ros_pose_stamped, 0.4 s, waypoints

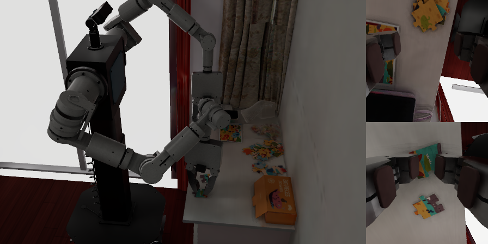R 486 -251 21, -2 1 -100, -96 26 2, 37. L 479 172 83, 3 -22 -97, -99 -13 0, 101. Camera 539 -1560 1284, -9 82 -56, 99 10 0
right_pose: {position: {x: 0.4859, y: -0.2511, z: 0.0210}, orientation: {x: 0.607, y: -0.795, z: -0.009, w: 0.004}}
right_gripper: {position: 0.0372}
left_pose: {position: {x: 0.4788, y: 0.1722, z: 0.0830}, orientation: {x: 0.748, y: -0.654, z: 0.084, w: 0.076}}
left_gripper: {position: 0.1009}

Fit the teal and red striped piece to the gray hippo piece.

right_pose: {position: {x: 0.4821, y: -0.2515, z: 0.0086}, orientation: {x: 0.608, y: -0.794, z: -0.008, w: 0.005}}
right_gripper: {position: 0.0366}
left_pose: {position: {x: 0.4787, y: 0.1721, z: 0.0829}, orientation: {x: 0.748, y: -0.654, z: 0.084, w: 0.076}}
left_gripper: {position: 0.1006}
